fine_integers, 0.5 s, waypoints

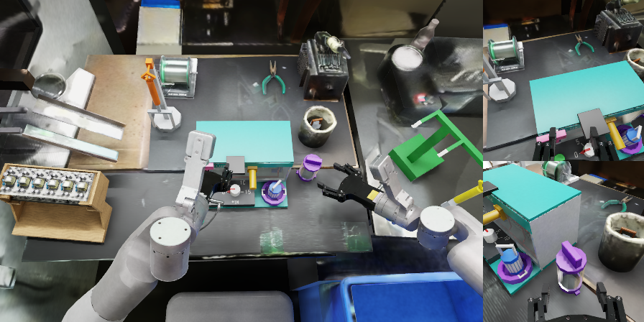R 454 -264 86, 64 64 -43, 71 -70 0, 63. L 440 29 193, 79 -24 -57, -27 -96 3, 46. Camera 150 -1 865, 41 -4 -91, -3 -100 3
45427,-26376,8611,-21720,-9017,-13757,6265,43962,2925,19278,26314,-3345,13729,4620

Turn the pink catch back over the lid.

45629,-26378,8809,-21678,-9066,-13787,6404,43982,7599,15434,27274,-5330,11192,0
